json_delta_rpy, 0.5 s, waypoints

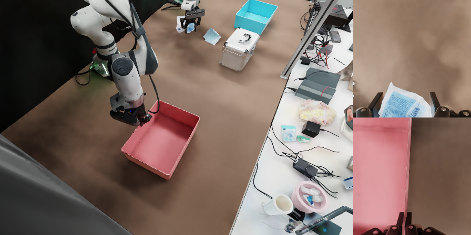R 456 -816 105, 2 2 -100, -99 -14 -2, 5. L 289 -25 110, 4 0 -100, -65 -76 -3, 65. Camera 847 -1152 867, -29 49 -82, 86 52 1

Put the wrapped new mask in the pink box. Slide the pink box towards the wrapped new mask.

{"right": {"position": {"x": -74.1, "y": 187.7, "z": 8.5}, "rotation": {"roll": -0.4, "pitch": -0.5, "yaw": 38.5}, "grip": 0.00}, "left": {"position": {"x": 49.1, "y": -18.5, "z": 68.7}, "rotation": {"roll": 0.5, "pitch": 2.7, "yaw": 34.8}, "grip": 0.29}}
